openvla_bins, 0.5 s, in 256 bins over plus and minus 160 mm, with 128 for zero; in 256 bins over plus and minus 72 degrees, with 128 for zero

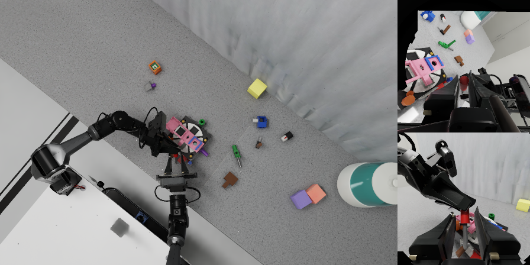R -82 85 1355, -6 -98 17, 100 -6 3, 32. L -89 56 1343, 84 41 37, 4 63 -78, 16. Camera 1503, 1 -16 -99

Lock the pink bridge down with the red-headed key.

131 150 124 128 128 128 82 128 128 128 128 128 128 0
